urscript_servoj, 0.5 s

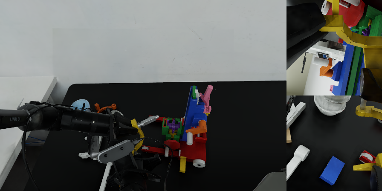R joints 79 118 -70 -67 55 99, 241 71 137, 76 4 -65, 28 -92 27, 8. L joints -3 108 -50 -81 62 -58, 318 79 170, 12 -88 -46, 95 24 -21, 24. Camera 20 25 635, 68 3 -73, -1 -100 -4
servoj([1.3767, 2.0591, -1.2157, -1.1712, 0.9516, 1.7307]) # right
rq_move(235) # right
servoj([-0.0603, 1.8797, -0.8791, -1.4095, 1.0851, -1.0122]) # left
rq_move(195) # left

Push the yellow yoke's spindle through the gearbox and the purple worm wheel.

servoj([1.3767, 2.0591, -1.2164, -1.1724, 0.9516, 1.7309]) # right
rq_move(199) # right
servoj([-0.0613, 1.8805, -0.8785, -1.4047, 1.0898, -1.0097]) # left
rq_move(255) # left
